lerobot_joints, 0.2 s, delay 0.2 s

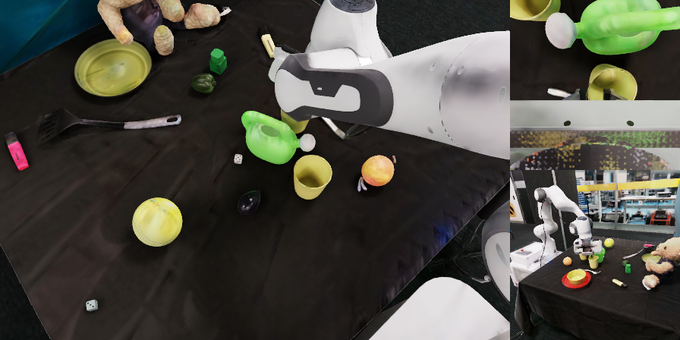R joints -3 9 -15 -125 10 139 91, 546 -166 95, 9 4 -100, 94 33 10, 23. Camera 244 245 761, 35 -30 -89, -64 -77 1
{"j1.pos": -2.5, "j2.pos": 9.5, "j3.pos": -15.4, "j4.pos": -124.6, "j5.pos": 10.1, "j6.pos": 138.8, "j7.pos": 91.0, "grip.pos": 29}

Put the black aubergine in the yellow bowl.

{"j1.pos": 1.7, "j2.pos": -0.9, "j3.pos": -14.2, "j4.pos": -125.6, "j5.pos": 7.8, "j6.pos": 125.7, "j7.pos": 101.1, "grip.pos": 29}
